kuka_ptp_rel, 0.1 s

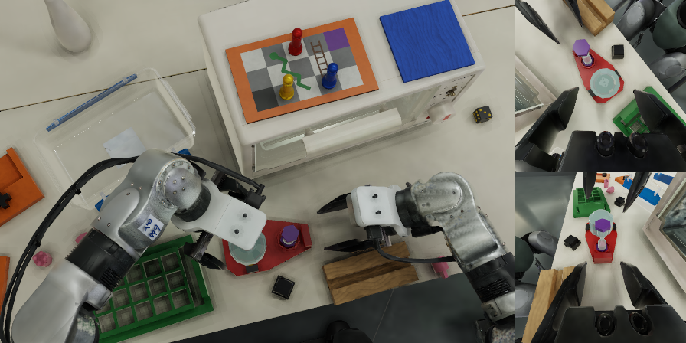R joints -27 -50 15 6 23 8 75, 245 -108 40, 3 86 -52, 100 -5 -2, 44. L joints -84 42 -69 17 -21 3 -80, 257 20 68, -33 -38 -87, -77 63 1, 76. Camera 142 16 819, 25 -5 -97, -21 -98 0

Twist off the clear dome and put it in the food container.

R: PTP_REL {A1 -0.03, A2 -0.05, A3 0.08, A4 -0.18, A5 0.03, A6 0.02, A7 0.00}
R: GRIP(43.9)
L: PTP_REL {A1 -0.16, A2 -0.15, A3 -0.45, A4 0.01, A5 -0.05, A6 0.07, A7 0.00}
L: GRIP(75.4)
